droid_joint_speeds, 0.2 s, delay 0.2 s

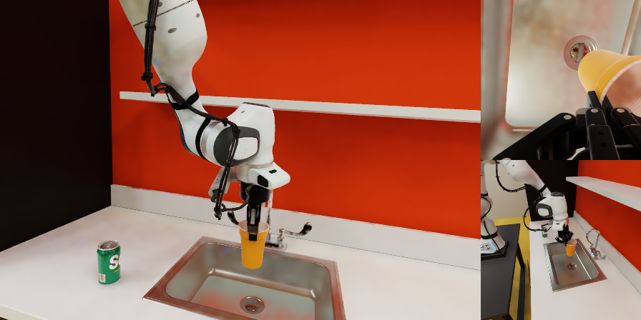R joints -12 18 -11 -128 15 154 42, 541 -226 248, 18 2 -98, 97 18 18, 5. Camera -95 -358 559, 95 27 -17, 28 -96 6

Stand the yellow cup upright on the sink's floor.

[-0.13, 0.21, 0.02, 0.17, 0.09, 0.03, -0.10, 1.00]
